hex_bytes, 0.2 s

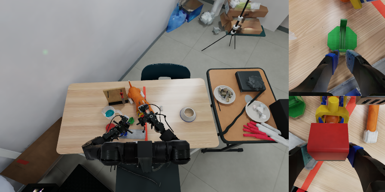R -11 1174 414, -18 94 30, 86 0 52, 46. L -140 1236 405, 38 70 60, 85 0 -53, 10. Camera 1276, -1 89 46, 100 1 0

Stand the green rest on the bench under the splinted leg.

8087FA7F97FB80B805FFF800800800800800800FFF
